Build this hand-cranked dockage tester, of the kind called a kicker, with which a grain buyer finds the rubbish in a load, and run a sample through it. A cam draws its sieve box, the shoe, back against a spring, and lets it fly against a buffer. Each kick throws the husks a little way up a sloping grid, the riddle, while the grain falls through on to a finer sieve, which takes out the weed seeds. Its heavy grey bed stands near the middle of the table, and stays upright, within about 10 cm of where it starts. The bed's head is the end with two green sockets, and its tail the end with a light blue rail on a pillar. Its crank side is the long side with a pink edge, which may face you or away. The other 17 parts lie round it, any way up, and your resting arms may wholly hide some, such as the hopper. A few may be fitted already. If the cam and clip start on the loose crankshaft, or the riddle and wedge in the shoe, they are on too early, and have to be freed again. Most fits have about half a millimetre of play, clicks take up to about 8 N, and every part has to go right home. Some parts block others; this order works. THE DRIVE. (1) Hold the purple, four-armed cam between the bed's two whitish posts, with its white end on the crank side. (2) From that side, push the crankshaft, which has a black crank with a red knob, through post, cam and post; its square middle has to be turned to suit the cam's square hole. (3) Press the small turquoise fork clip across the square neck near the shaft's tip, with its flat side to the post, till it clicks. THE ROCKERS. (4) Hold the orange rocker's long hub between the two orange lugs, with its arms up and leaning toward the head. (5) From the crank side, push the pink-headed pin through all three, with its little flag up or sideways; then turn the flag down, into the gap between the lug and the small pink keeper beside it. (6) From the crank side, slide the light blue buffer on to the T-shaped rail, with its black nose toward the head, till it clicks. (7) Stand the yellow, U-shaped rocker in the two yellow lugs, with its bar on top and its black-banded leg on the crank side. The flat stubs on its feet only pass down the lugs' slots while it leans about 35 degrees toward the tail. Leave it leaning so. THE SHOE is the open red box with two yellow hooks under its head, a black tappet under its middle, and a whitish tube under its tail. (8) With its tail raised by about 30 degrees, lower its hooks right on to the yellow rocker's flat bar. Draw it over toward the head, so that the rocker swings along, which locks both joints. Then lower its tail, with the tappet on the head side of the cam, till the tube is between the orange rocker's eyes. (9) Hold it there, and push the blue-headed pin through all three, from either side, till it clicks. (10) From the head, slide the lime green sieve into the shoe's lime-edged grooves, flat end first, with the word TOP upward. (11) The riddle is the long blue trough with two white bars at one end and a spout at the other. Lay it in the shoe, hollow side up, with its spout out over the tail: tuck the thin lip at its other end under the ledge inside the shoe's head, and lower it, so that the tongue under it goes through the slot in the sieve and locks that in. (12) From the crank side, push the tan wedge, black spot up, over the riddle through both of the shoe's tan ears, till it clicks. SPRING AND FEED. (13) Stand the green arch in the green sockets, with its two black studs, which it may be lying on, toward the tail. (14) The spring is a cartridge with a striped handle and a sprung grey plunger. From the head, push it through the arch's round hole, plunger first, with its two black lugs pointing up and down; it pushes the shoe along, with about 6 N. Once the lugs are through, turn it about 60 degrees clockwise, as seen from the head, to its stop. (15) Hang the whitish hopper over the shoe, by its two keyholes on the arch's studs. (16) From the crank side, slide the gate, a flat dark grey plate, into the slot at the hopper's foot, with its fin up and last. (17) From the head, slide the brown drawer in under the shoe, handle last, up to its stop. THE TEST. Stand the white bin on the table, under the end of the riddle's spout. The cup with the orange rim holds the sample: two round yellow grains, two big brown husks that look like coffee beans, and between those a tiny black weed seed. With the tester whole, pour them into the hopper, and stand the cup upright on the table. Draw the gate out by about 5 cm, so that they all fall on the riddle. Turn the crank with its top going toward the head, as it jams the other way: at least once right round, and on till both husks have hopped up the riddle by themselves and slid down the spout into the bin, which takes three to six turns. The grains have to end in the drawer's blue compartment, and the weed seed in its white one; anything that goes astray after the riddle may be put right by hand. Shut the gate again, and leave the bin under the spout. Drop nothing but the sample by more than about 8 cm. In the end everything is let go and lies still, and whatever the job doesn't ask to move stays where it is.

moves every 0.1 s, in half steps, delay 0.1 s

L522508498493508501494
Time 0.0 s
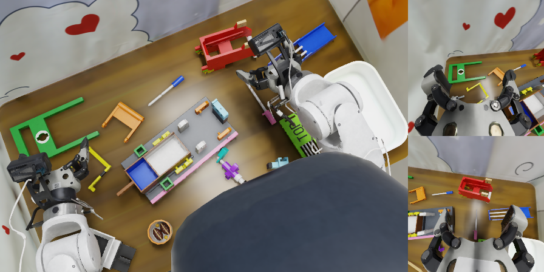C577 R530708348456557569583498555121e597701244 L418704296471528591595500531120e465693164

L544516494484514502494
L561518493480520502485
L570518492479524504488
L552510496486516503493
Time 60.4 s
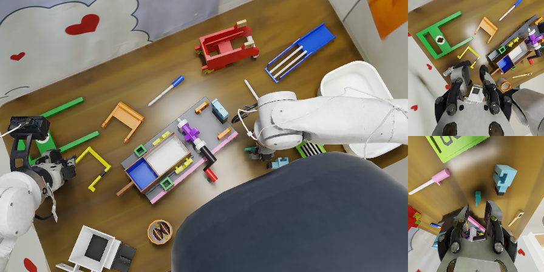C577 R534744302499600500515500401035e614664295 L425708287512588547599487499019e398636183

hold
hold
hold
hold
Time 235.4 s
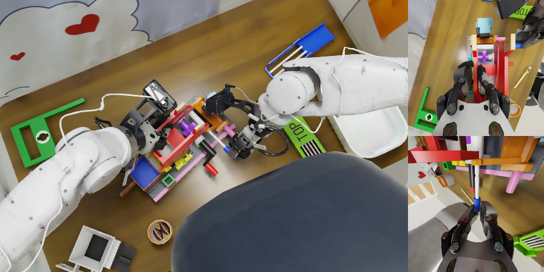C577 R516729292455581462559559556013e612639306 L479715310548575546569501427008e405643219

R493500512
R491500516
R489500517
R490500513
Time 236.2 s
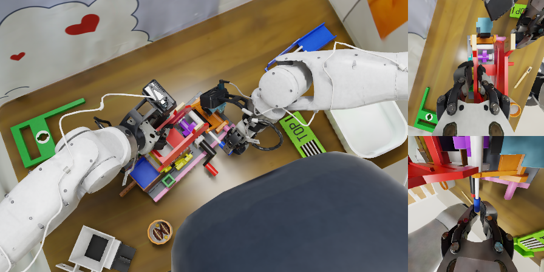C577 R513730295456581461559559556013e608639307 L479715310547575546569501427008e405643219

R487498521
R500500500500500500490
hold
hold
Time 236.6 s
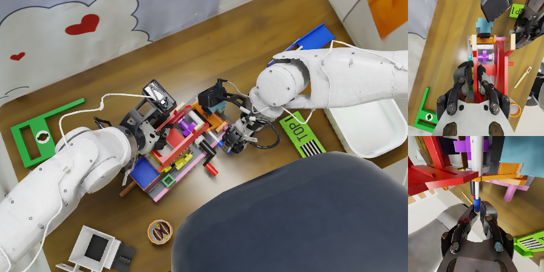C577 R513730295456581461559559556013e607639308 L479715310548575546569501427008e405643219

hold
hold
R505500498
R509500495500498500490
R508500497
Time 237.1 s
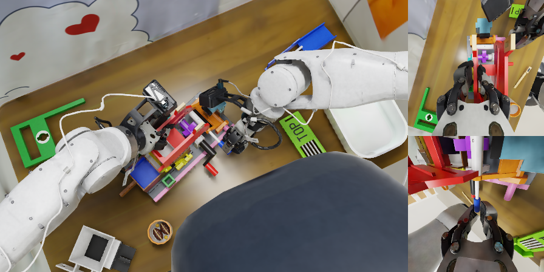C577 R513730295456581461558559556013e608639307 L479715309548575546568501427008e405643219

R504500500
hold
hold
R500500504
R499498508501502498490
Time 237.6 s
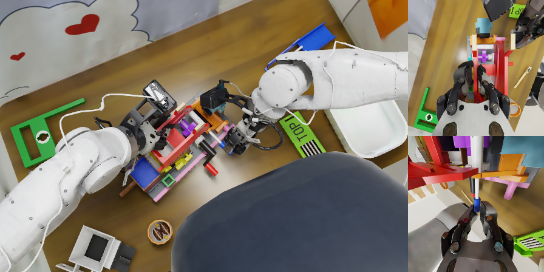C577 R514730294456581460558559556013e608639307 L479715309548575546568501427008e405643219

R495498511
R493498512
R489500515
R486500518
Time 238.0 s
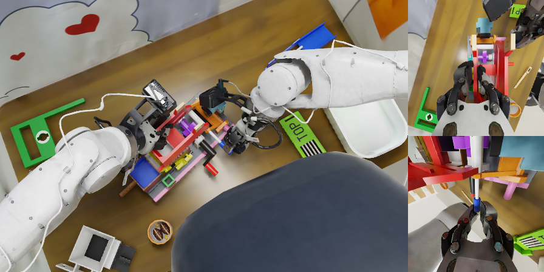C577 R514729295457581460559558556013e607639308 L479715310548575546569501427008e405643219

R488498519
R488498519
R486498518
R488498519
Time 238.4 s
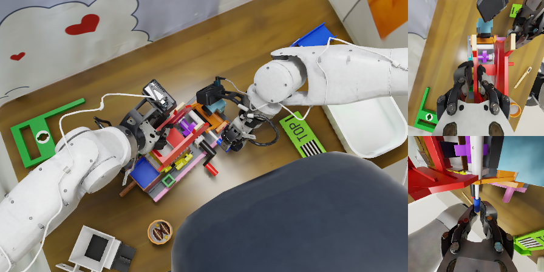C577 R512729296457581460559558556013e606639308 L479715310548575546569501427008e405643219

R500500500500500500490
R500500500
hold
hold
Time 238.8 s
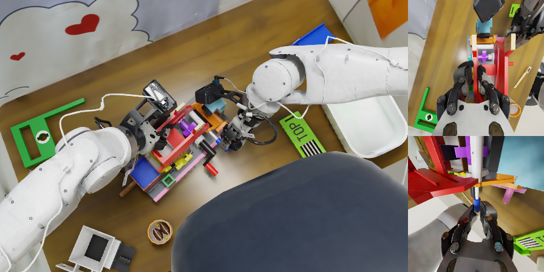C577 R512729297458581460559558556013e605639308 L479715309548575546568501427008e405643219

hold
hold
R503502497
R507502494
R507502494
R504502495
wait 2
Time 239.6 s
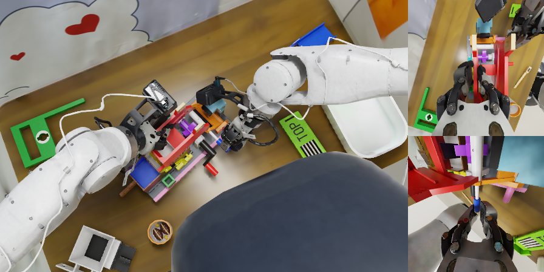C577 R512729296458581460559558556013e606639308 L479715309548575546568501427008e405643219

hold
R501500503502504501490
R500498506
R496498509
R494498510
R491498516
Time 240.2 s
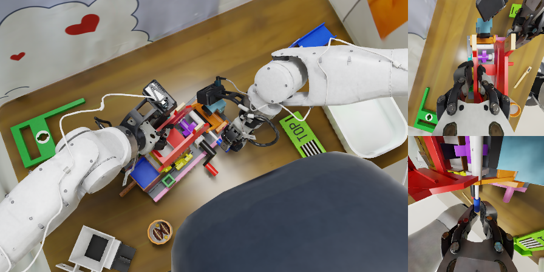C577 R512729296457581460559558556013e606639308 L479715310548575546569501427008e405643219

R488498519
R488498519
R489498515
R489498515
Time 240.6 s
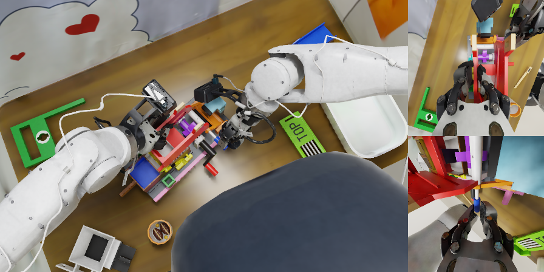C577 R511730298457581460559558556013e604639309 L479715310547575546569501427008e405643219

R489498515
R489498517
R488498519
R488498519
